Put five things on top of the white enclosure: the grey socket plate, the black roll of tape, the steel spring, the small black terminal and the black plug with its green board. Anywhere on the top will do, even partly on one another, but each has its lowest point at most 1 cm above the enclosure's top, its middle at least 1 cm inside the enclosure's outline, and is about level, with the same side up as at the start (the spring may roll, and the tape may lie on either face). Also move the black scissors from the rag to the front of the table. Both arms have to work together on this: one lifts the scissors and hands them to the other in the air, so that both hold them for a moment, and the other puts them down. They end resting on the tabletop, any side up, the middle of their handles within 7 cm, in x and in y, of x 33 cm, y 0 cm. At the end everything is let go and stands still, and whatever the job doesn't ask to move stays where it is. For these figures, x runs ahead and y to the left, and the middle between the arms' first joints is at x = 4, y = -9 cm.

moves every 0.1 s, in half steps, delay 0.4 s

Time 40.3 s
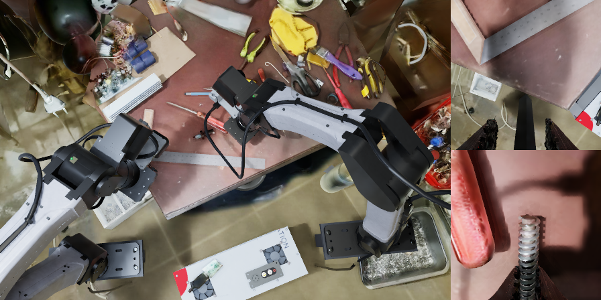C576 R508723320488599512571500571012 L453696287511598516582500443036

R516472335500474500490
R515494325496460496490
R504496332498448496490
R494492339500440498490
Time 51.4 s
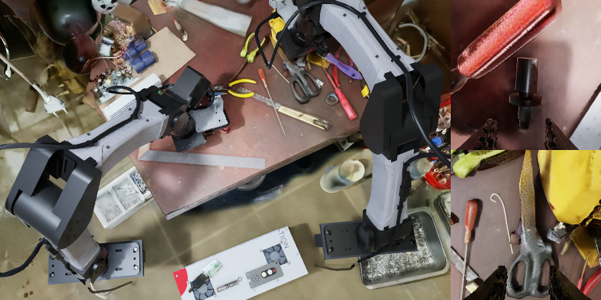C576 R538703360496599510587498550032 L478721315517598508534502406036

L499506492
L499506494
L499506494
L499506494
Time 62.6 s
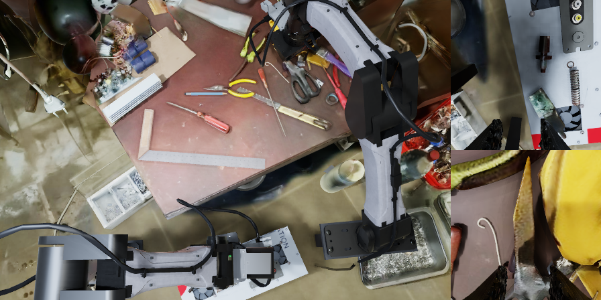C576 R536715365498600506585499553033 L500729246511599505518503402032

R496522502 L494384680536406423515
R496514504 L489408670536416435519
R498508502 L483426655535426447512
R498506502 L484444627530442459513
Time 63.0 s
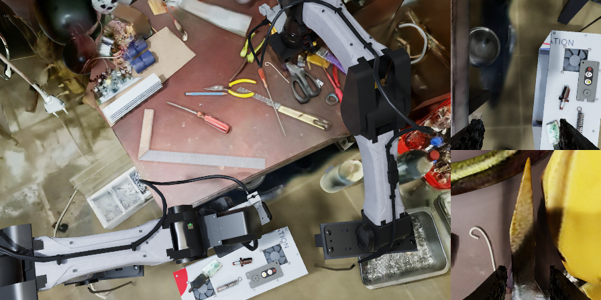C576 R536719365499600503585499553033 L502708265538591520547500412059

R496506502 L486450607527452466507
R498506502 L495450588525462470507
R498506502 L499456576523468474500
R498506502 L498466562518472480505
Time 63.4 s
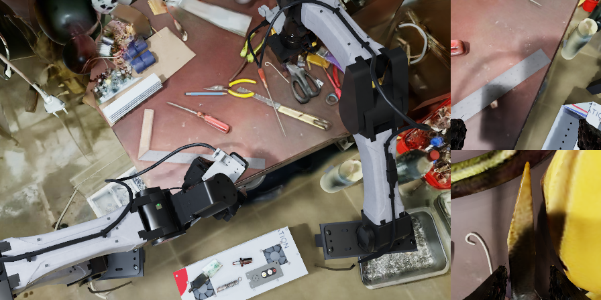C576 R536720366499600503585499553033 L498701288543576549577498436083

L495470554516476481500
R498500500500498500467 L498472540512482483500
R498500500500500500467 L499472530510486485500
R498500500500500500485 L502474524507490487500
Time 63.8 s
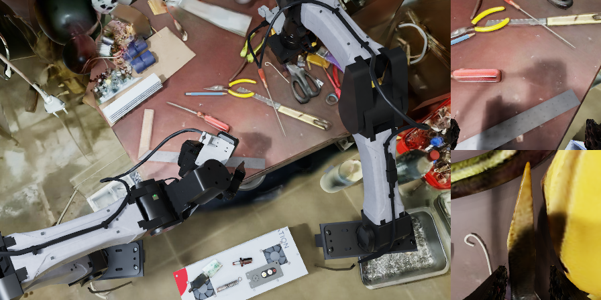C576 R536721366499600502584499554033 L496698300539566564586497450092

R498498500500500500485 L500476520505490486500
R498498500500500500485 L500478520505490488500
L500478518505490488500
L500480516505492490500
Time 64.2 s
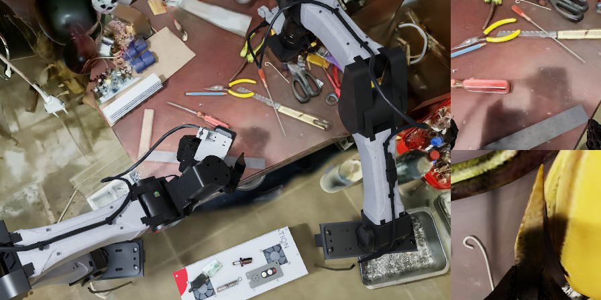C576 R536721366499600503584499554016 L495697302538564567588497453093

L503484510503496492500
L503488506503498494500
L502490504
L502492500
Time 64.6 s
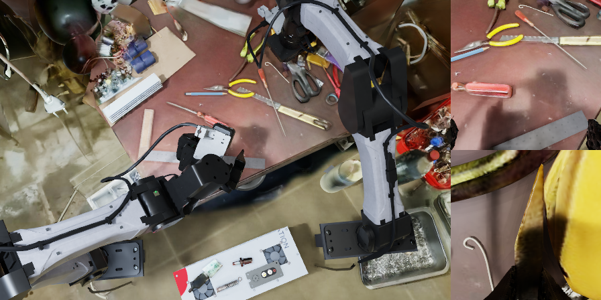C576 R536721366499600503584499554016 L495696304537562569589496455093

L502494500
L502494500
L502494500
L500496500
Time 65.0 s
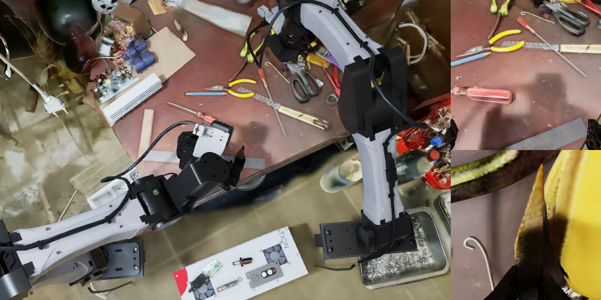C576 R536721366499600503584499554016 L495695305538561570590494457093

L502496500
L502496500
L502496500
L502496500
L502496500
L500496500
L500496500
L500496500
L502496500
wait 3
R503478492496500498490
R504456484494500497490
R489424469494512497490
R475404451492524495490
R440412440498554500490
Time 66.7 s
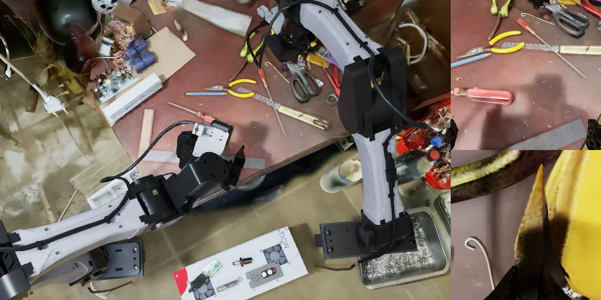C576 R536721366499600503584499554016 L495695305538560570590494457093

R411422439508578503490
R407446423506584503490
R414460411504582500490
R437470422502574498490
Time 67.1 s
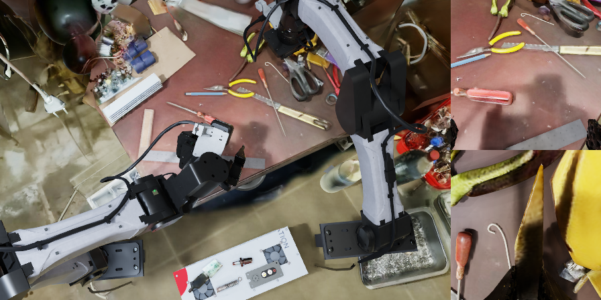C576 R532713364499600501587500550016 L495695305538560570590494457093

R454474439504568498490
R468474461506558499490
R477472468508550499490
R486470479510542499490
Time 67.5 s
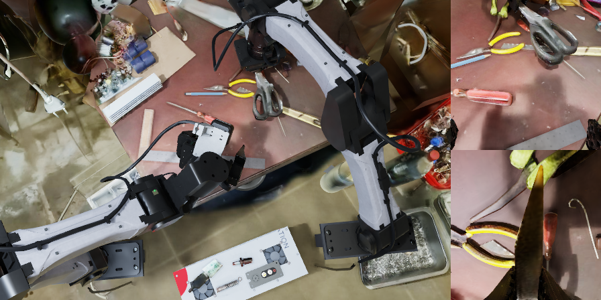C576 R513709348500600499599500517016 L495694305538560570590493457093

R490470481508534499490
R497468490510524501490
R504468498510516501490
R510468503510510501490
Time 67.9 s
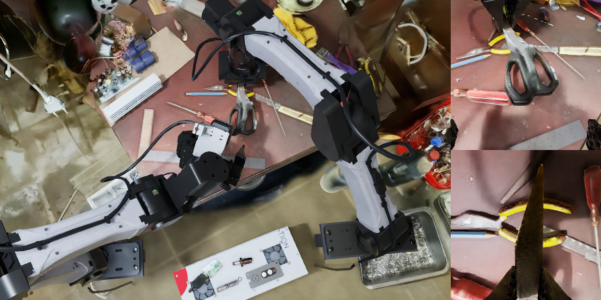C576 R507710343502600498600498497016 L495694305538560570590493457093

R512466505510508501490
R512466505510506501490
R512466505510504501490
R507470507510504503490
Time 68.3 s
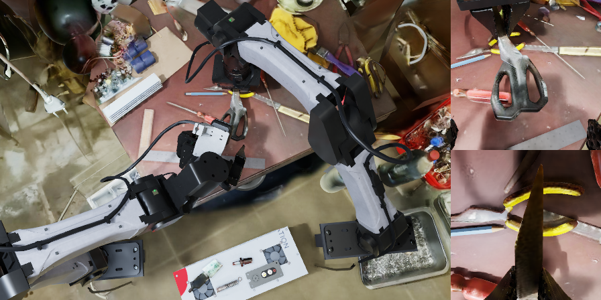C576 R505710340502600498599497487016 L495694305538560570590493457093

R503478506506502503490
R501494506
R500504504
R498506504
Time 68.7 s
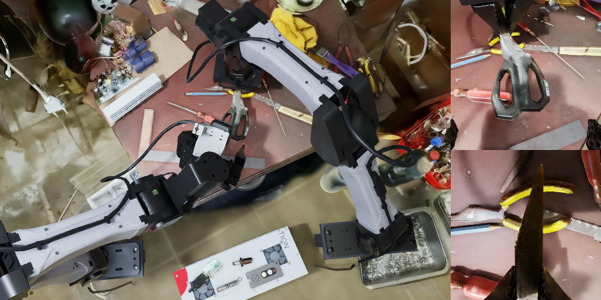C576 R505708340503600500599497485016 L495694305538560570590493457093

R498506502
R498506502
R498506502
R498506502
R498506502
R498506502
R498506502
R498506502
R498506502
R498506502
R498506500
R498506500
R500506498
R500504500
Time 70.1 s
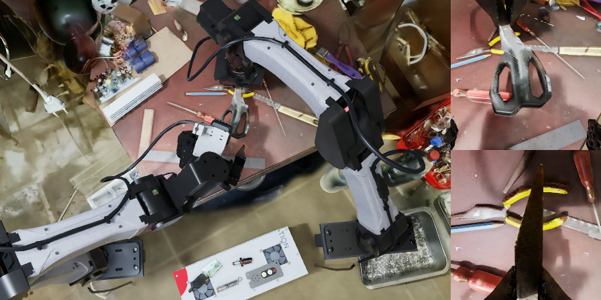C576 R506705340501600503599499485016 L495694305538560570590493457093

hold
hold
hold
hold
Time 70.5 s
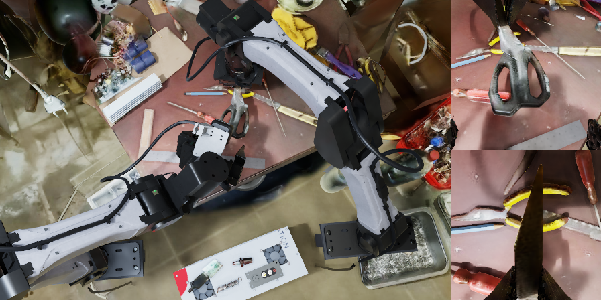C576 R505706340502600502599499485016 L495694305538560570590493457093

L507514511498498504500
L516526526493496507500
L522542538491494511500
L520556544490492515500
L512558539490492515500
L511552535493492513500
L507544533493492511500
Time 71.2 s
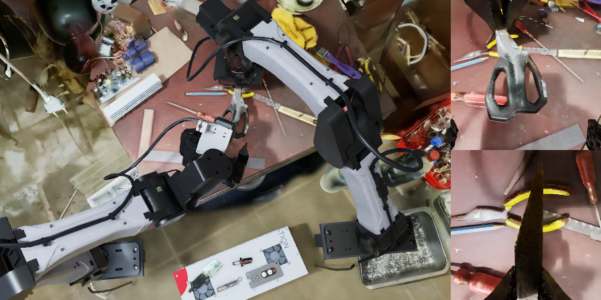C576 R505706341502600502599499485016 L498695307537561570590494457093

L503540528493494509500
L498538524495494510500
L496538520495494510500
L496538516495496508500
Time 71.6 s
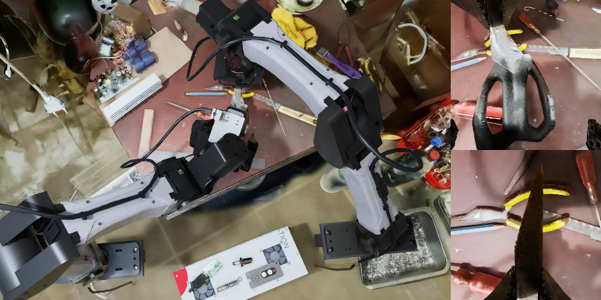C576 R505706341502600502599499485016 L501702314531566569592498461093

L496534516495496508500
L495528512495496506500
L497522508497496506500
L496520504
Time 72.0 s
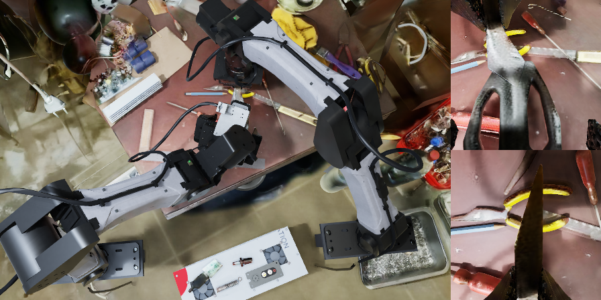C576 R505706341502600502599499485016 L502705317528567568593499463093

L494520501497498506500
L492522501497498506500
L492522501497498506500
L492520501497498506500
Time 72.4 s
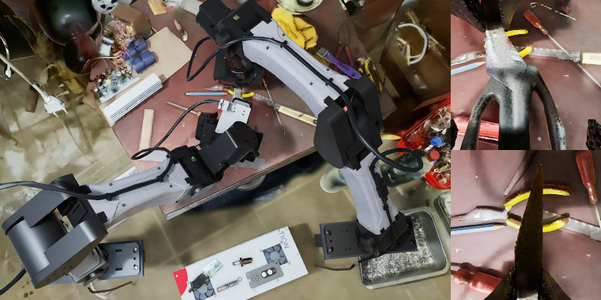C576 R505706341502600502599499485016 L503706319527568568593500464093

L492512501
L494506501500498502461
L494502501500498502461
L496502500500498502479
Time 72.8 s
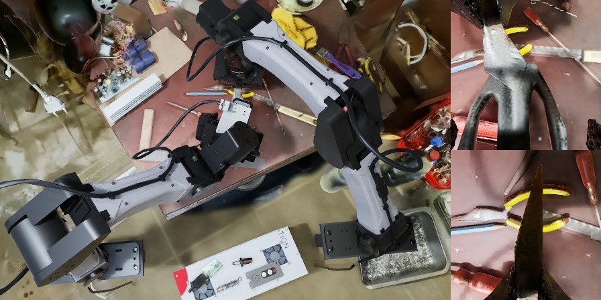C576 R505706341502600502599499485016 L503708319526569567593501464093

L498502500500500500484
L498502500500500500484
L498502500500500500484
hold
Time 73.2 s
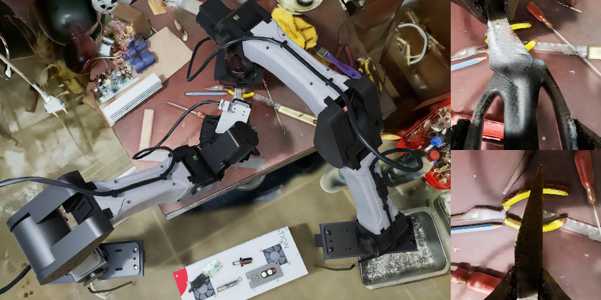C576 R506706340502600502599498485016 L502708319525569567593502464072

hold
hold
hold
R500500500502502500540
R500500500502502500540
R500500500502502500535
R500500500500500500507
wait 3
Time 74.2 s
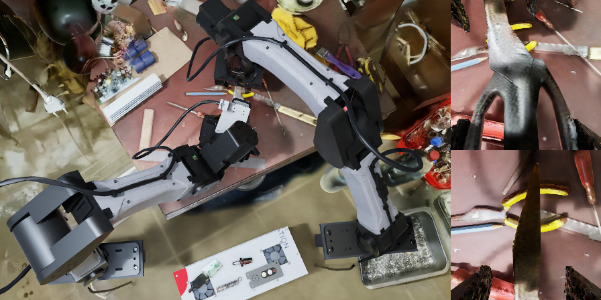C576 R506706340502600502599498485055 L502708319525569568593502464071

hold
R498478500506500505500
R498454502511500509500
R506424505517488514500
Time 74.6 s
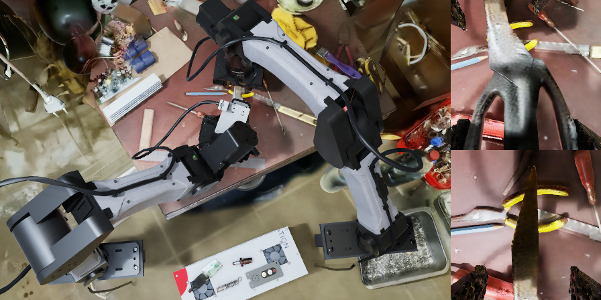C576 R505706341502600503599499484060 L501709319524570567593502464071

R514394505524476520500
R537406508523444516500
R561438510517416508500
R583482510512398497495 L482496500500496498490
R592510507509388489495 L460496500500492498490
R590514503511384487495 L419490504502486498490
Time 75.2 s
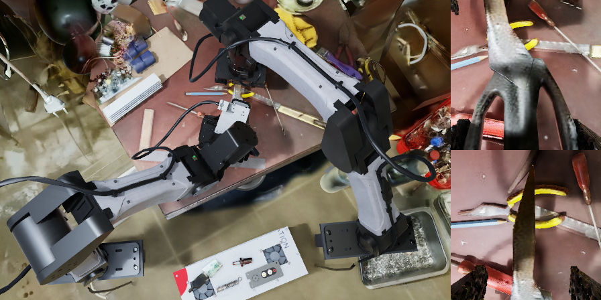C576 R506700340497600507599503490060 L501709319524570567593502464071

R586504504515382491500 L393472510505482492490
R584494506519382494500 L390454517512478485490
R583494510521382494500 L401452525516478481490
R584498506521386494495 L426476519513484485490
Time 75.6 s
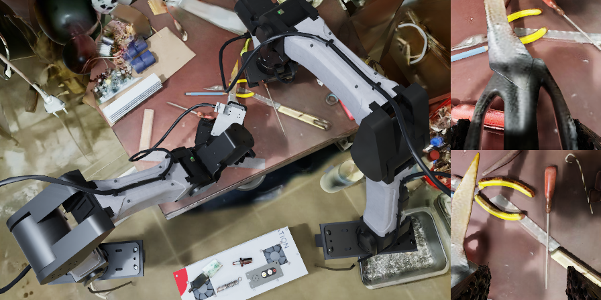C576 R521699340497600506595501532055 L497713318521572566594504466071

R584502502521388492495 L443500512509490489490
R585504498519392494500 L465514505507496493490
R585502496519396494500 L480514504507502495490
R577502497518404496500 L495508508507504495490
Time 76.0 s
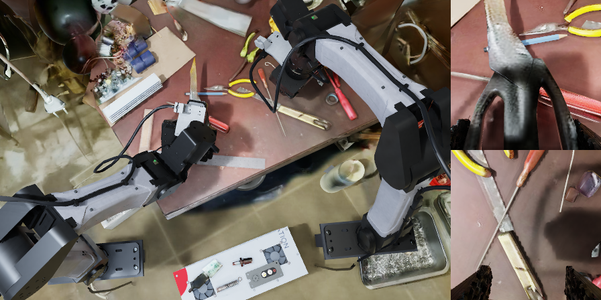C576 R537703339498600506567497575053 L477711319513571570598502480071

R564500498516410498500 L501508510507504495490
R548498501516422502500 L507510509504504496490
R536496503514432503500 L508512505
R524494500514446503495 L507508507
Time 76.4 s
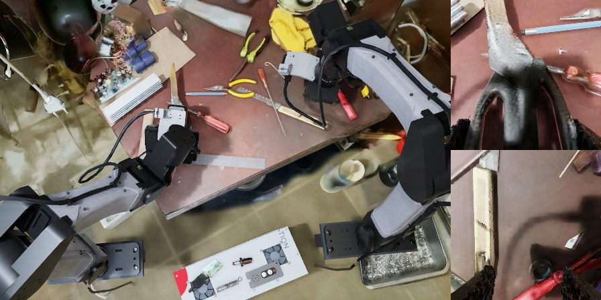C576 R552707337499600508526493596049 L468717319509571570599502485071

R518492502512454505495 L507506507
R512490499510462505500 L507504507
R512488499510470505500 L508504505
R504488496508478505500 L506504505
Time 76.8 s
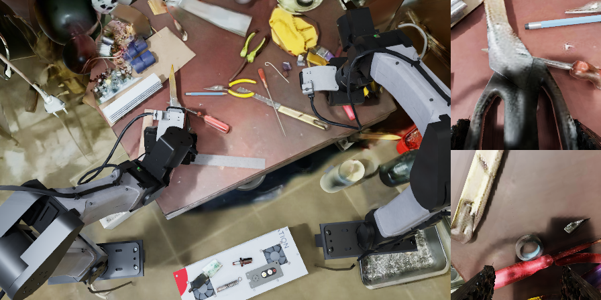C576 R562709337496599511490489599047 L467720319510570571599502485071

R498486496508486505500 L506504503500504498490
R494486497506490505500 L506502503
R496486498506494505500 L506498505
R496486498506494505500 L506496505
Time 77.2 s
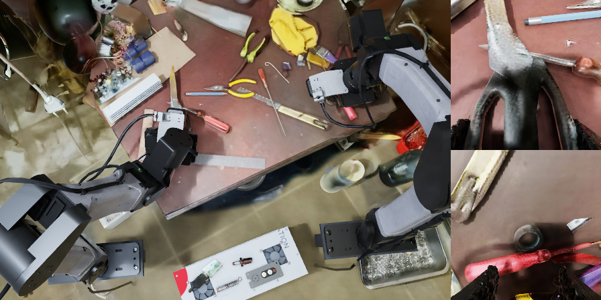C576 R565710337495599512478487597045 L467721319510570571599502485071

R496486498506496505500 L506496505
R496488498504496504500 L508496505
R498492498 L506496503
L504496502
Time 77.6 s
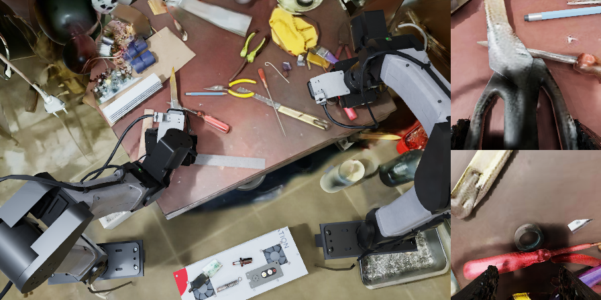C576 R565710337494599512475486596045 L467722319510570571599502484071

L504496502
L502496502
hold
hold
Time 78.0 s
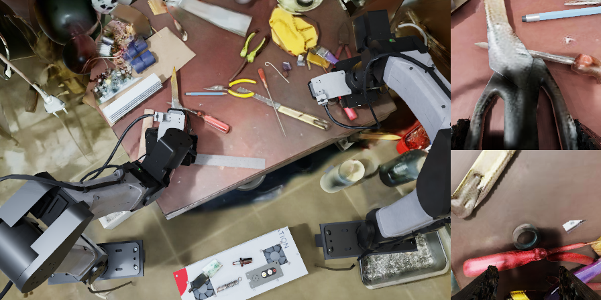C576 R564708337492599514473484595045 L467722319511570570599501483071

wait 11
L502498502502500500516
L502498502502500500516
L502498502502500500513
hold
hold
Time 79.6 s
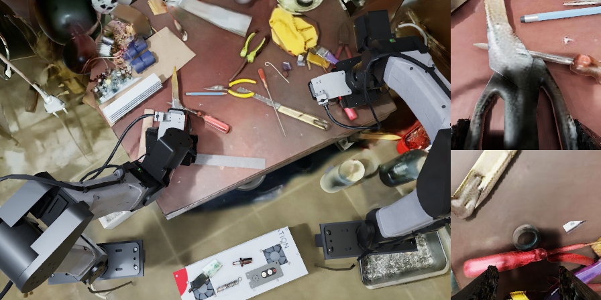C576 R564708336491599514473484595045 L468722319512570570598501483072

hold
L496494496498498504500
L493486493495498506500
R500516504494500497500 L484472478491500509500
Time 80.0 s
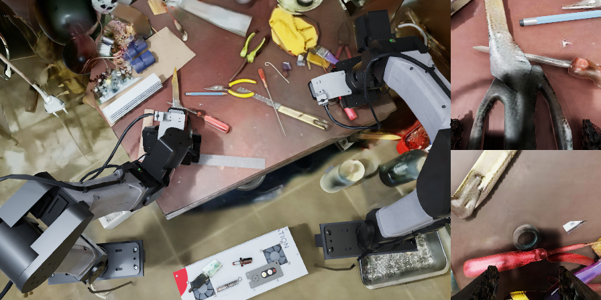C576 R564708336491599514473484595045 L468722320512569571598501483086

R501532510490500497500 L473460463487500513500
R501544514486500497500 L470464441475508514500
R500556518482500496500 L471478425462516514500
R498552520484500496500 L470492417452522515500
R498544520488500497500 L468500415448524517500
R498538518490500497500 L462500412448526517500
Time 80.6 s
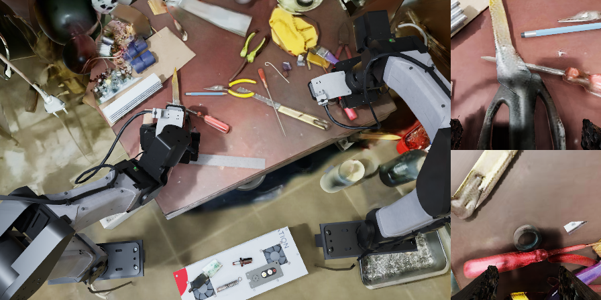C576 R564711336492599511473487595045 L467713318512569571598501483086

R498536516490500497500 L461496406448526517500
R496534516492500497500 L458494397446528517500
R497532514492498497500 L456492391446530517500
R497528514492498499500 L455492389446532517500
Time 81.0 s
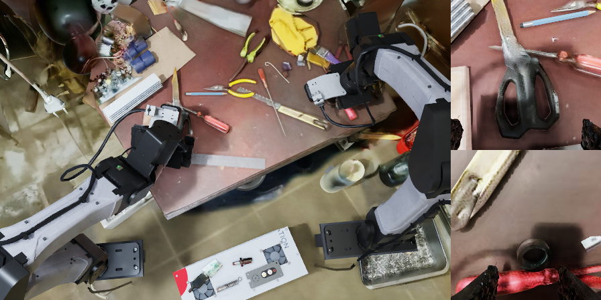C576 R564717337493600504473494596045 L465708312515578561597501475086

R496526516494498497500 L453492387448532519500
R497522514 L461488406456528516500
R497518510 L471482425467526513500
R497516512 L476484435471522511500
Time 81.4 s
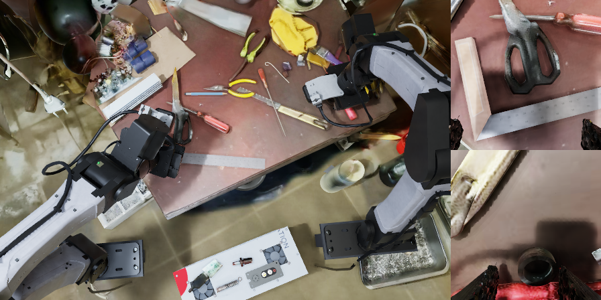C576 R564721337493600500473498596045 L460703304515588545593502464086

R497514512 L478488440473520509500
R497514512 L478494442473516509500
R497514512 L478498442473514509500
R499512508 L481498446477512508500
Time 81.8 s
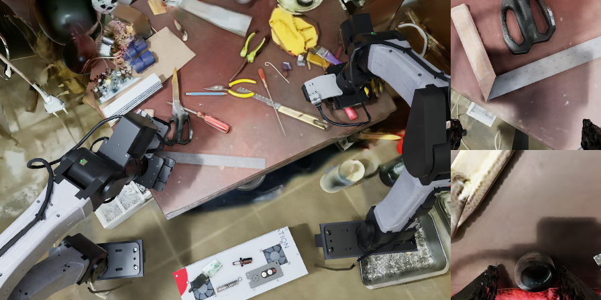C576 R564722337493600499473499596045 L456699296514594531588503453086

R500508504 L485498452479510506500
R502502504500500500473 L486500458482508504500
R502500504500500500473 L490500463484504502500
R502500504500500500486 L491502467486504503500
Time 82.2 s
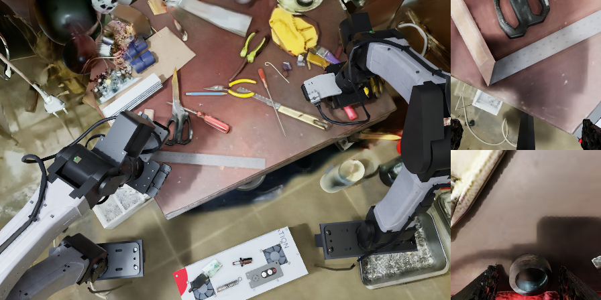C576 R564723338494600498473500596045 L454696292512596525584503446086

R500500500500500500490 L491502467486502503500
R500502498500500500490 L493502469486502501500
R500502498500500500490 L493502469486502501500
L495502473488502501500
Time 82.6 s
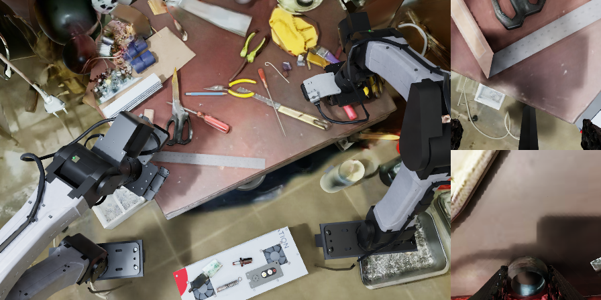C576 R564723339494600498473500596029 L454696290511597522583503444086

L496500482492500501500
L497500490
L499500494
hold
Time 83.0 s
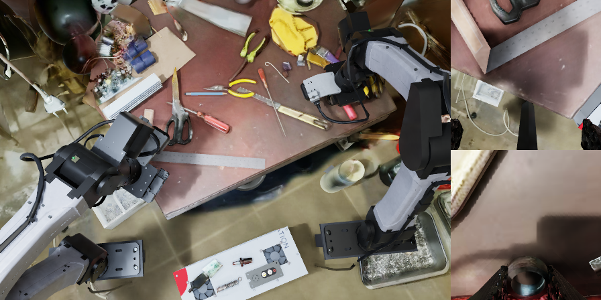C576 R564723339494600498473500596029 L453696289511598519582502443086

hold
hold
hold
R501478490496500500490
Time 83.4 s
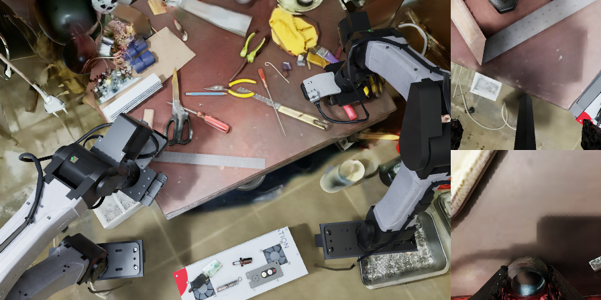C576 R564724339494600498473500596029 L453696287511598516582501443086

R502454482494500499490
R489420451494482499490
R477386423494464499490
R455392389502440500490
R437420359504424500490
R437464321496416498490
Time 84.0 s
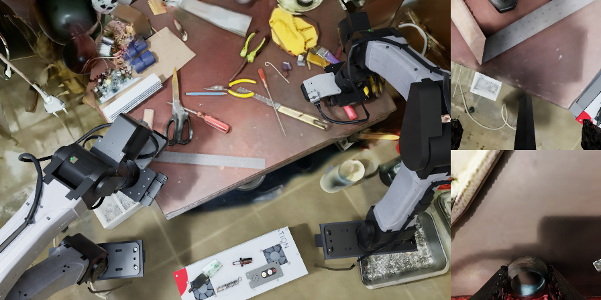C576 R564723337494600496472502596029 L453696287511598516582501443086

R444484310488414495490
R450488316490416495490
R451486322494418495490
R443492338500420500490
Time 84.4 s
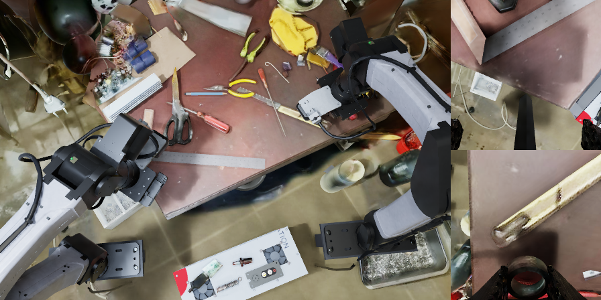C576 R556709323494600499446497584029 L453696287511598516582501443086

R438498349504420502490
R435514361503420506490
R430526371505420509490
R420548376507416515490
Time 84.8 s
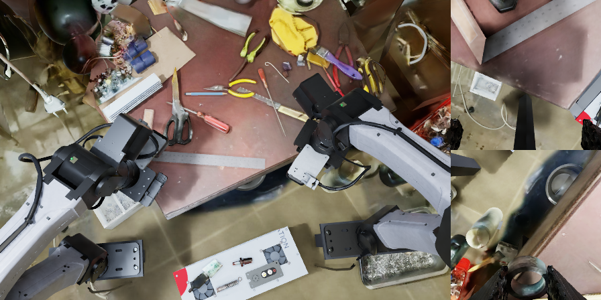C576 R544709295496600495413499549029 L453696287511598516582500443086

R406564376508410521490
R416588391504438518490
R427600406500470518490
R442604432498494516490
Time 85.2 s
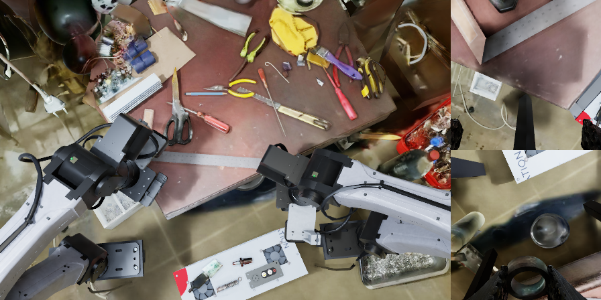C576 R533712270498600494400498500029 L453696287511598516582500443086

R449604447496504516490
R461596462497506514490
R471588471497506510490
R482572480497506508490
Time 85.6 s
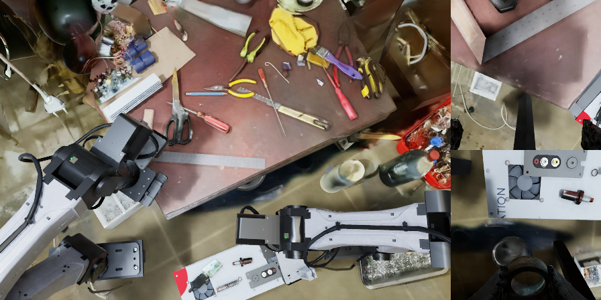C576 R525727252498600495407497464029 L453696287511598516582500443086

R489564485496506504490
R499554488496506502490
R503548490496504500490
R503540490496504500490
